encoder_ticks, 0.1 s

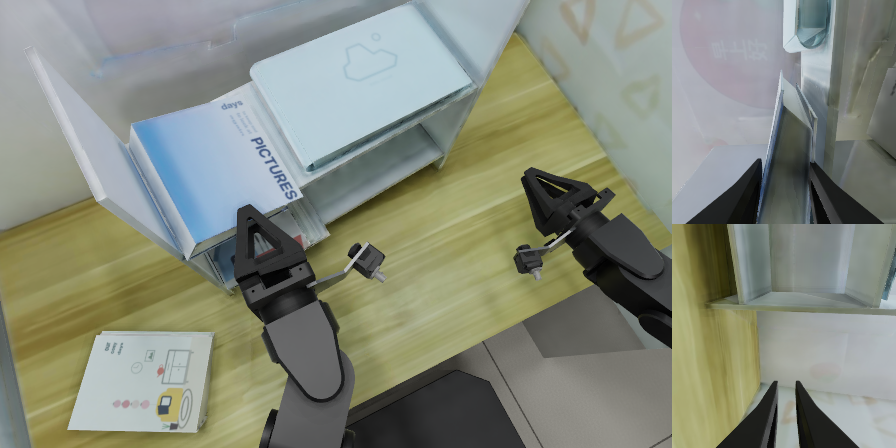R joints 5 37 22 -89 55 -9 10, 429 -308 145, 98 12 -17, 17 2 99, 13. L joints 13 -10 -37 103 -75 -18 -41, 484 67 274, 100 2 -1, -2 3 -100, 34. Camera 310 53 704, 30 -14 -94, -43 -90 0
2105,2472,2298,1033,2671,1946,2164,13,2190,1939,1628,3215,1197,1842,1586,34

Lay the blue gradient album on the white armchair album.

2105,2472,2298,1033,2671,1946,2164,14,2193,1943,1626,3223,1198,1846,1586,0
